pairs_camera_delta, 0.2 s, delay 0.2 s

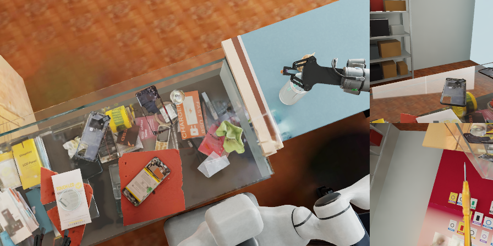R 264 -135 999, -98 -14 14, -12 99 11, 10. L -370 314 1094, 7 -85 52, 100 8 -2, 62. Camera 1252, 0 -20 -98

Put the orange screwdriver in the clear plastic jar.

R: position x=+46 y=-2 z=-4 rotation rx=-10.5 ry=-5.7 rz=+12.4 grip=-10 | L: position x=+0 y=+0 z=+0 grip=+1
